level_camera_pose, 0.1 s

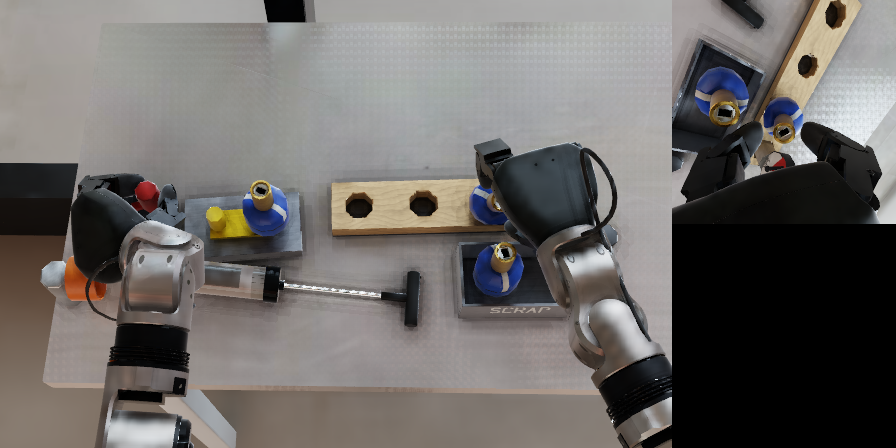R 141 767 347, -17 93 32, -48 -36 80, 35, tips -13 60 129, -13 104 126, -47 42 59. L -217 791 373, 28 64 71, -93 1 36, 21, tips 6 70 123, 7 98 130, 45 42 56. Camera 865, -3 92 39, 100 3 0
R535692337483593532452464580035t500500500i500500500m500500500 L446698343528564571407501536021t500500500i500500500m500500500

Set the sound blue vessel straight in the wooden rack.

R535693338483593532451464580040i500499500 L446698343528564571407501536005
